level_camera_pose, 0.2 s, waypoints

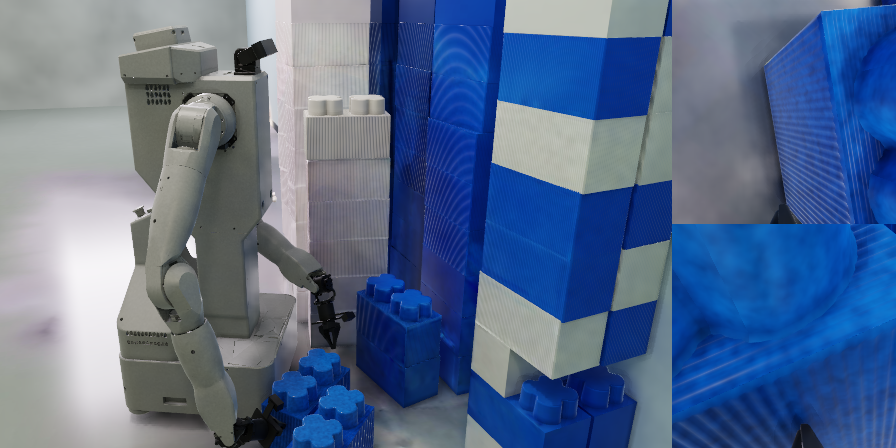R -157 1156 1426, 60 45 66, 65 20 -73, 0. L -10 1080 1748, 20 87 -45, -61 -25 -75, 0. Camera 1268, 0 34 94, 100 0 0
R461789606560545566565520427000 L497770687520587455439475425000

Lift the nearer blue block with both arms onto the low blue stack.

R462790610561545565565520426000 L500774696527587458443479420000
